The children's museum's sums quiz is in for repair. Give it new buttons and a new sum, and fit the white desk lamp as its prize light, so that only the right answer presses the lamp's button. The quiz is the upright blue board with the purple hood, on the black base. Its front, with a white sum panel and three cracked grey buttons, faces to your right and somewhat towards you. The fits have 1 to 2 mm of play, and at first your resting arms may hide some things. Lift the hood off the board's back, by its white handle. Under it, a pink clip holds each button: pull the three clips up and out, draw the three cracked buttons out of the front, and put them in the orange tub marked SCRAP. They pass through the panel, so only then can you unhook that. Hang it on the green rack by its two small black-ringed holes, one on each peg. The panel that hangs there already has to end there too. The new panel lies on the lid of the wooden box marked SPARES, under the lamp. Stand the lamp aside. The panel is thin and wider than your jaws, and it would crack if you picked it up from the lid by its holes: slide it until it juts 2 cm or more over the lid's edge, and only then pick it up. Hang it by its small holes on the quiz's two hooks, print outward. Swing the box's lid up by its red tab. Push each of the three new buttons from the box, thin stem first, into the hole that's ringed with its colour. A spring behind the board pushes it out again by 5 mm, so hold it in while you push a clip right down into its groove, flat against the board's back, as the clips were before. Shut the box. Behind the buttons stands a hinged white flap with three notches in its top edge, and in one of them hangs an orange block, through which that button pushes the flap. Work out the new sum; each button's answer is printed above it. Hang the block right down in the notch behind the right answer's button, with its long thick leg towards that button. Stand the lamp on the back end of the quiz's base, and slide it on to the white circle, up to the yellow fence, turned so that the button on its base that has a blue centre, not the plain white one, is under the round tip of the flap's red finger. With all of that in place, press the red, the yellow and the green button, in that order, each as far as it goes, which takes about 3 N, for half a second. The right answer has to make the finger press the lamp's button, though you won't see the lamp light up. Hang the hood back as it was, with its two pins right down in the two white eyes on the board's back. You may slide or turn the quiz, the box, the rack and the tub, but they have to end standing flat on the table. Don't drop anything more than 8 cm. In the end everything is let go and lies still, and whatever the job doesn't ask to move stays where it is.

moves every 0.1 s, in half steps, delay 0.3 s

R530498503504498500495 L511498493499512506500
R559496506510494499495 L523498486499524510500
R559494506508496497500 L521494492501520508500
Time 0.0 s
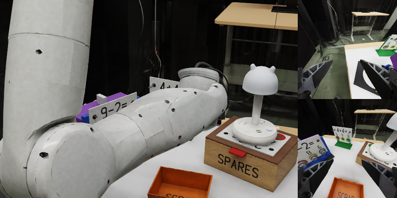C526 R525613449504558581600504492080e473567338 L419610518538557573588501453080e365573399

R557494506508496497493 L519494490499518508495
R565492509510494497493 L523494488499524510495
R577494508510494497500 L523492489501524512500
R575490510512494497493 L523494488499524512500
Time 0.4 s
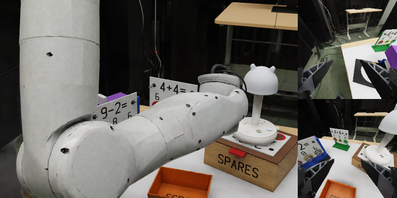C526 R535612449501553585600504496072e480568340 L423610515544561566580505441078e360572402

R577490508512494497493 L527494485499526510500
R575490508510494497500 L523494489501524510500
R579490510510494497493 L523496488499524510493
R579488510512494497493 L523496488499524512493
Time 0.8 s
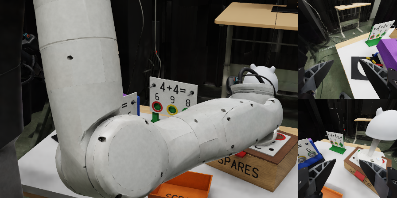C526 R550611450497546589600503501063e490568345 L428609512551565557568511427076e355570409

R579488510512496497500 L523494489499524512500
R577488510512496497494 L527494485499528512500
R578488512512494497494 L527494485500530514500
R561488510508496499500 L521496490499522510500
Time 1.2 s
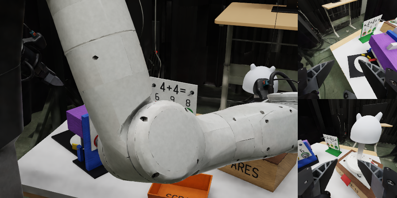C526 R564611451494539592600502506056e502567352 L433609509554570547553514417069e350567417

R535486508 L523496489501524510494
R511492505 L528496483500532514494
L532492482500536516494
L533492484500536516500
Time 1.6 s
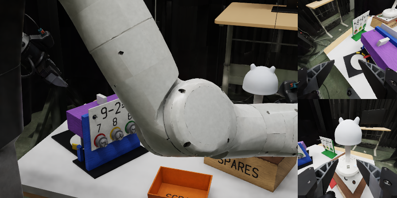C526 R575609453492534594600500508050e511564359 L438608506557574535535517408067e348563427

L532494482500536516495
L533492484500536516500
L533492484500536516495
L533492486500534516500
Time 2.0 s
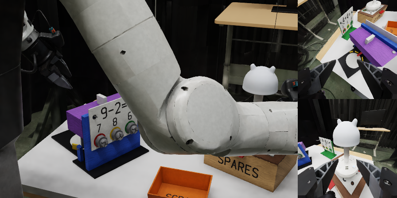C526 R575609453492534594600500509050e512563360 L444607501555581519508518402060e349558439

L535492484500534516495
L536490482500536516500
L534492482500536516495
L535492484500536516500
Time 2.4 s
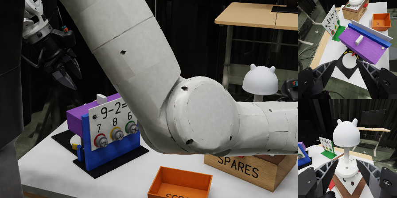C526 R575609453492534594600500509050e512563360 L452606496547588503477515404053e356552452

L535492484500536516495
L535492484500536516500
L521494492501520508500
L517494494501516508500e527470527
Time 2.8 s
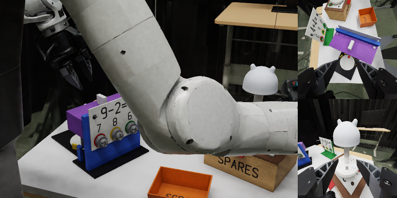C526 R575609453492534594600500509050e512563360 L458605492537593492454511412048e364547459

L517498490499520510500e533462531
L519494494501522510500
L512496495501514506500
L510498495500510504494
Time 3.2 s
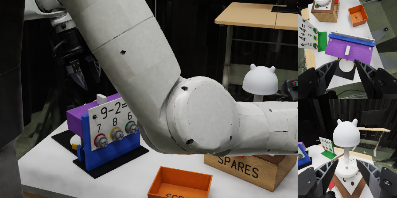C526 R575609453492534594600500509050e512563360 L462604489529595486440506420047e371543465

L510500495499510506494e520472518
L512498495499512506500e522466520
L508496501503512506500
L510498497501512506500
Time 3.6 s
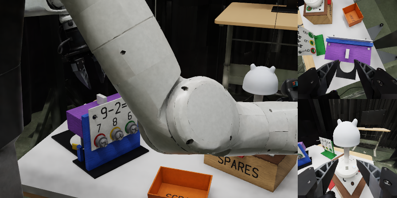C526 R575609453492534594600500509050e512563360 L465604487523596482432502427041e377538468

L510498495501510506500
L506498499e511480509
Le501484508
L496500504
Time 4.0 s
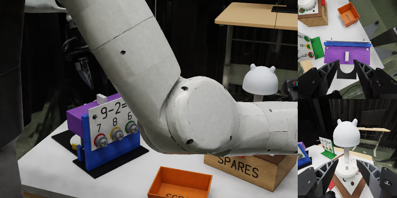C526 R575609453492534594600500509050e512563360 L466604486518597481427500432041e381535470

L496500502
hold
hold
hold
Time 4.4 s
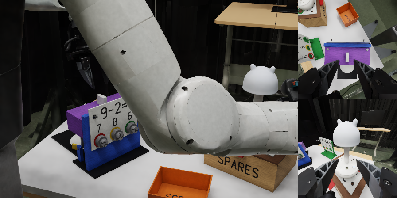C526 R575609453492534594600500509050e512563361 L467604486517597481426500432041e382533471

R496506523 L504524496
R493512547 L507548491
R493510563 L506560483
R495508565 L506556483
R496506561 L505538489e510504497
R496506557 L501522492e504496502
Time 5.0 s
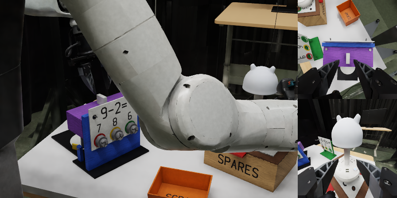C526 R574611460492535593600500509050e513563365 L468610485518597482427501432041e383535470

R498502538 L500508500500502500460
R499500524 L502502500500502498460
R501500510500500498460 L502472500500500500475
R498500504500500498460 L502446500500500500489
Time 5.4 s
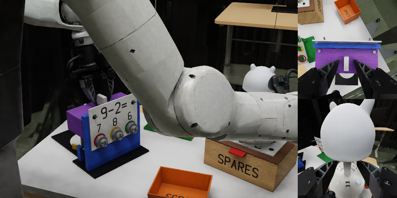C526 R573613470491534593600500509050e514563372 L468616484518597481426500432026e384536469

R493472495502504498464 L498412502502502498489
R487446487502510500479 L494394505502502498489
R473460473504518496479 L472414499506514499490e462438524
R458494460503524494479 L453444493512524499490e448440518
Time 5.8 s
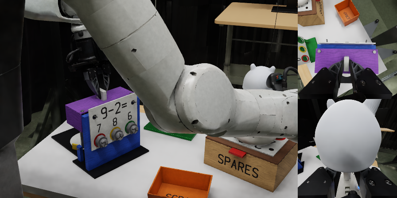C526 R573611471493535593600500508022e512564371 L468607484517597481426500433012e382532471

R449516459502520500490 L447468494512522501490
R458514448502522500490 L448472487510522501490
R475504438504528498490 L440474482510528501490
R478506448502522500490 L452480485508522501490e456460501
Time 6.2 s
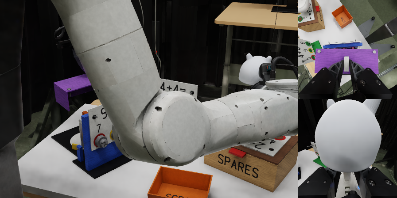C526 R567606466507532594600497494022e499569360 L460593483516597485419504442012e373522474

R486508443500522502490 L458486482506520501490e466460502
R501500432502526502490 L455488479506526501490
R503502431502524502490 L459490476504524502490
R499506432500524502490 L465496472502524502490
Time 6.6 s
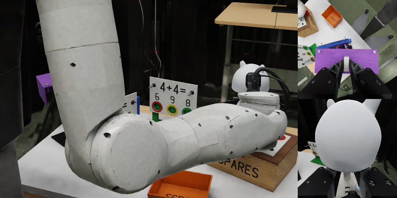C526 R565605453526530592596496474022e483572351 L449589478513598488409507459012e363516474

R502500429500526502490 L464500466500528502490e477474496
R501502434502524502490 L466502467498524502490e482470498
R503506433502526502490 L470504467498524502490
R508510429502528502490 L471508459496528502490
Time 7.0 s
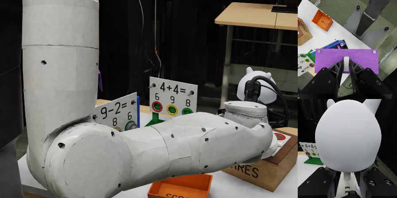C526 R566606441540530587591496459022e473571347 L442589473510599487403506475012e358513473

R508508441500524502490 L478508462496524504490
R513522448500524502490 L476512462496524504490
R521532448500528502490 L473516455494530503490e500484502
R517532456500524502490 L478514460494522503490e502478502
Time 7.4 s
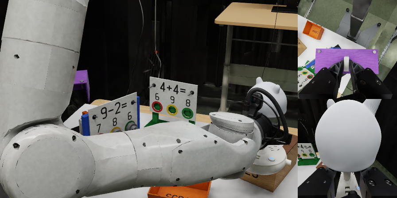C526 R567608428554530579583498444022e463570345 L436590465505598483400504492012e355510472

R521536474500520502490 L481516470496520504490
R530548477498522502490 L482522466496524502490
R534550476498524502490 L480526462494524503490
R531548485500520502490 L482544464494524505490
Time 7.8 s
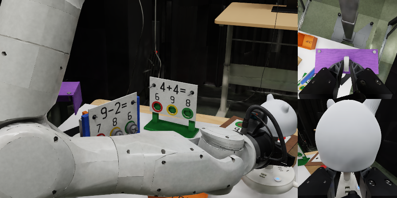C526 R571615420566531568572499431022e459570348 L432593458500598479401502510012e355509472

R529550487502518502490 L488560467494524503490e527514507
R527548489500516502490 L488564467494520503490e529516507
R518536496500510500490 L495566487496512504490
R510528503 L504570498498506502490
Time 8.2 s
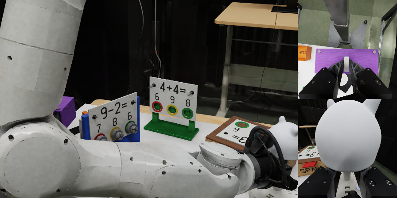C526 R577628415575534557561500421022e461572353 L429601451495597477404502527012e358511473

R508528499 L508574501498504502490
R506516499 L504546496
R506502499 L506546501
L511558507
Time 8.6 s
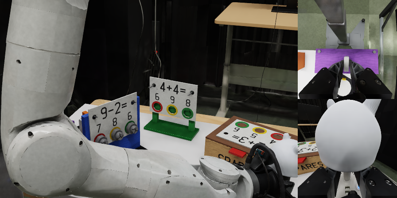C526 R578636414577534554558500418022e464573357 L429615450492597476406500533012e363516474

L506564503
L504548502
L504540502
L506534501e509528493
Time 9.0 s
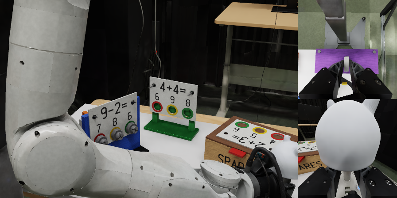C526 R579636415577534554558500418022e465574357 L431625451492597476406500534012e368521474

L504530500e507526493
L506522499
L506518499
L504516500
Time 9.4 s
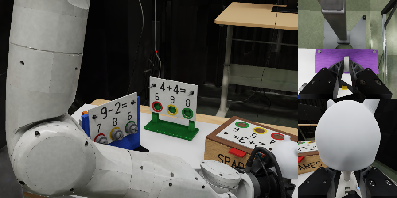C526 R579636415577534554557500418022e465574357 L432632452491597476406500534012e371526473

L502514498
L502514498
L502514498
L502514498
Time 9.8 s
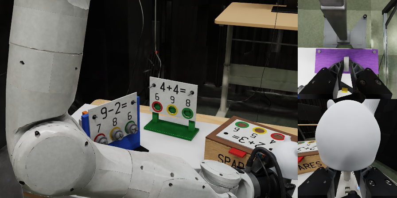C526 R579636414577534554557500418022e465574357 L432635453491597476406500533012e372528472

L502508498
L502504496
hold
hold
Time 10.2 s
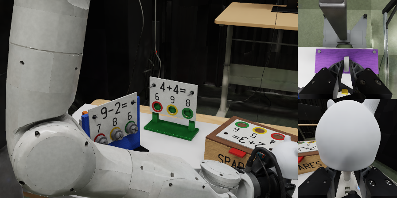C526 R579636414577534554557500418022e465574357 L433637453491597476406500533012e373529472

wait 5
R500500500500500500529 L500514500
R500500500500500500529 L498528498502500500490
R500498502500500500522 L496524496
R498496504 L498514496
R474492487 L500506500500500500519
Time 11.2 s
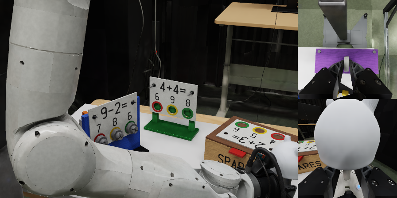C526 R579636414577534553557500418045e464574357 L433640453492597476406500534012e374530472

R451488471 L500502500500500500519
R446494468 L498500500500500500515
R443476460498498504500 L501472508
R435454453495496507500 L503442514
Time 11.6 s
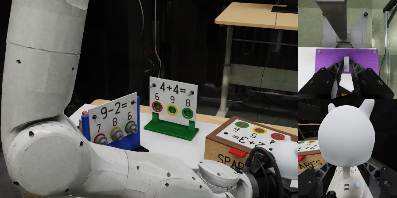C526 R574635410577534553557499418049e459572354 L433642452491597476406500534029e374530472

R462422460487492513506e456460430 L516426533504494498500
R493402477484488520506e496468426 L520426540504488500500
R516392496485486512505 L520446540504480500500
R517410504487490509500 L524466540506478499500
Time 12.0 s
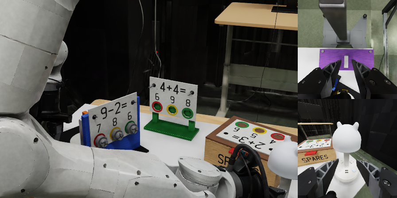C526 R565628403573543553559501419051e452568347 L434633454492597476405500532030e373528473

R513420509489490509500 L520476536504478500500
R511442509494492505500 L515484527502486500500e498502498
R513456531494492503500 L515484529504484500495
R512460553493492509500 L517482530504478502495
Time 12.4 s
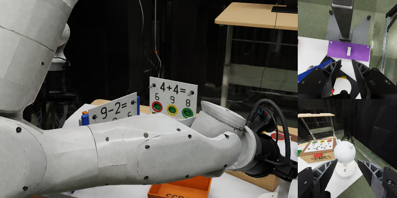C526 R567610402564556553564499423056e454565339 L438625461495597477402499518030e371524474

R520444570495492507500 L520478534504476502500
R518462578496494502500 L524476534504476500500
R517482585 L526478533504476500500
R511494585502496500500 L525480531504478500500
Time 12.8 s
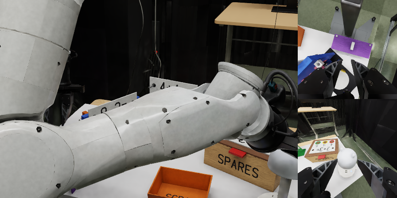C526 R569603408557564551567499426056e463567339 L441622467497598479400498504026e372523474

R508494557e533512523 L516486520502486500500
R508496557e533510525 L518486518502486500500
R509506565500496500500 L524486520504480502500
R509504582 L530484521504478502500
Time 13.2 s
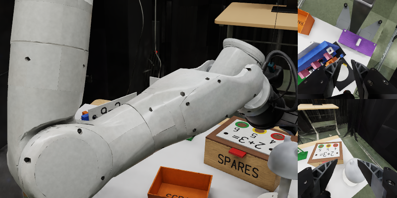C526 R571602422556565551568498427056e472571346 L446619472500598481401498490026e374523474

R510496555 L520488514502486500500
R506498558502498500507 L521490512502486500500
R507506568500498502507 L528490513502480500500
R507502584 L536490512504478500500
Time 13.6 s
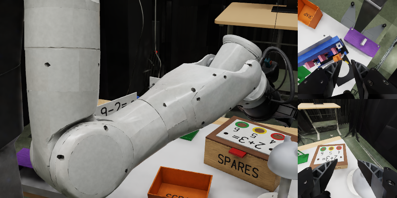C526 R573604434555566551569498428058e478573354 L451617475502599483403498475026e377523474

R508496557 L521494508502486500500
R506502558500498502500 L525496503500486500500
R509514565496498504500 L531498505502478502500
R509514580498496504500 L538496502504478500500
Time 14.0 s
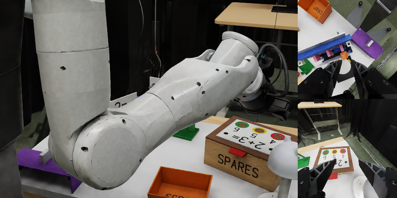C526 R574606445554567551570499428063e482575362 L456615477504599485406499465026e380523474

R508502553 L524496501502488500500
R505514548496494504500 L524498501500486500500
R506532552491492509500 L530498503502480500500
R506530556491492511500 L534498500502480500500
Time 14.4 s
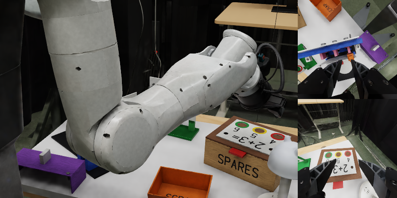C526 R575611456551570550571499429063e487574371 L462615478505599488412499453026e385524474

R507516546497494506500 L526498499500486500500
R506512538497496506507 L522498500500488500494
R503516532497496506507 L518498502502488500494
R503510530498494504500 L516498500502490500500
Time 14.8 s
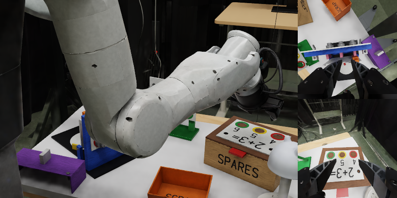C526 R576619464544577546574499433064e493573379 L468614479506599490419499441025e389526473

R505508524498496504500 L512498501500492500500
R504504520498498502500 L512498499
R502502518498498502500 L510500499500496500500
R500502516 L508500499500494500500
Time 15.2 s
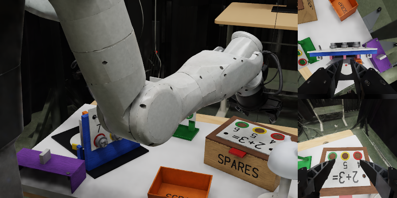C526 R576622468539580545575500434069e497571383 L470614479507599492423500436020e392526473

R501502514500496502500 L506500499
R502502516 L508498501500496500500
R504502516500498502500 L508498499
R501498514 L506498499
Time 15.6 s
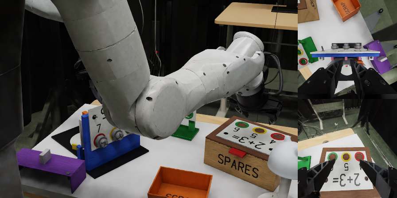C526 R576624470537582544576500435069e499570385 L472614479507599492425500434020e393527472

R501494510
R499494506
R497496506
R499496506
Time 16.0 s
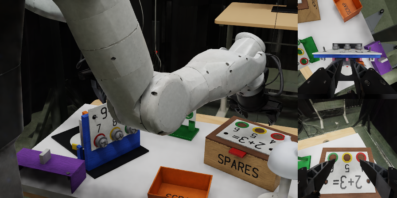C526 R577625471536582543576500436069e500569387 L473614479507599493425500433020e394527472

R499496506
R497496506
R499496506
R499496506
R499496506
R499496506
R499496506
R499496506
R498496504
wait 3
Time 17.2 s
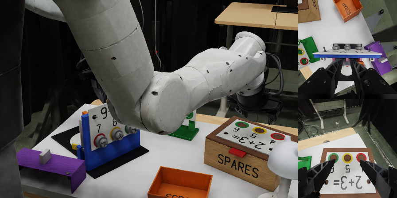C526 R576625471536582544577501436069e500569387 L473614479507599492426500433020e394527472

hold
L498528500
L498556498
L496570496
L496568498
L496546500
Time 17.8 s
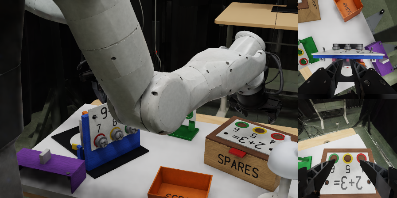C526 R576624471536582544577501436069e500569387 L473619479507599492426500433020e395529471

L496526498
L500510502502498500480
L500506502502498500480
L500502500500500500492
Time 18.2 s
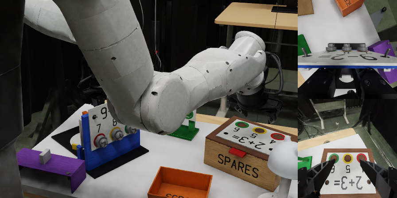C526 R576624472536582544577501436069e500569387 L473628479507599492426500433020e397534468

L500502500500502500492
L500502500500500500492
L500478500
L498454500
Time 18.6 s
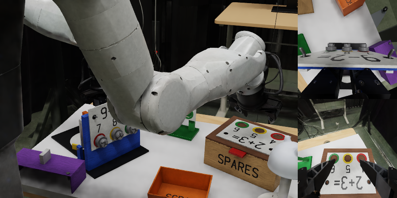C526 R576624472536582544577501436069e500569387 L473629479507599492426500433009e397534468

L500432504
L501424506
L503438506
L482448504502496498492
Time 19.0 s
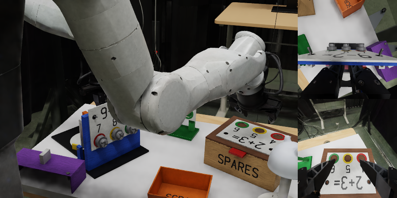C526 R576624471536582544577501436069e500569387 L472622478506599492426499432009e395531470

L460448498502490500492
L454446499502488500492
L451452495502488498492
L443458494502486498492
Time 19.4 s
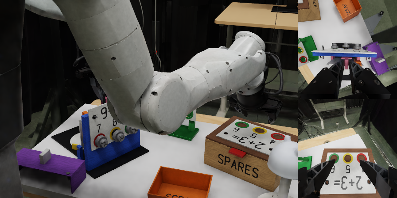C526 R576624471536582544577501436069e500569387 L467609478507599493430500429009e387525473

L439460492502484498492
L461472496502490498492
R511508511 L460488486502490500492
R521516524 L447498475502482500492
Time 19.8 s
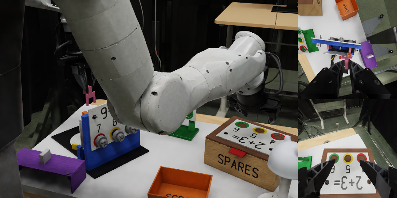C526 R576625471536582544577501436069e500569387 L457602476508599494437500422009e376522474

R529516529 L436502467500480498492
R520502520 L461502478498490498492
R520502520 L475522474500492500492
R527510525 L474540467502488500492
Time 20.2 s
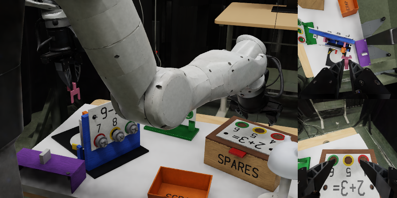C526 R579628475536582544577501436069e503567391 L446600472509599495447501415009e365521473

R531514529 L463554452498486502492
R522502522 L466534482504490504492
R513502513 L470536481504494504492
R513510509 L477544472502490500492
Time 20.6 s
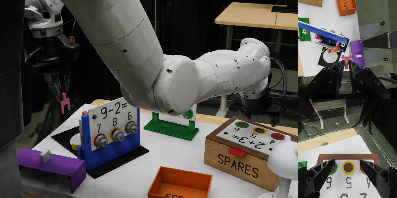C526 R583631480536582544577501436069e506563396 L442608465511599495455501411009e361520473

R511514507 L472548463500490502492
R509506507 L476538468498492502492
R506502503 L483532476
R506504501 L486528479500496500492
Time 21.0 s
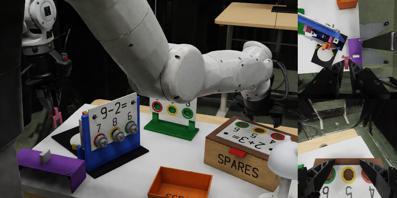C526 R584634481536582544577501436069e508560399 L438615460511599498461502408009e361518473

R504504500 L486524481500494500492
R504502500 L488520483e506494503
R502502498 L491516487500496500492e511486507
R502504498 L494510497
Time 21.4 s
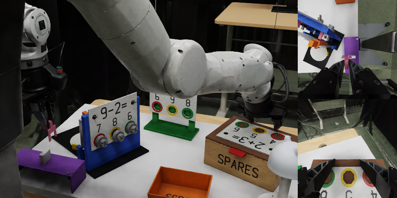C526 R585635482536582544577501436069e509559400 L435620456511599498464502407009e360521472

R502504498 L494508497
R502506496 L495508494
R500506496 L495510492500498500492e515486508
R500508496 L493510493e519480510
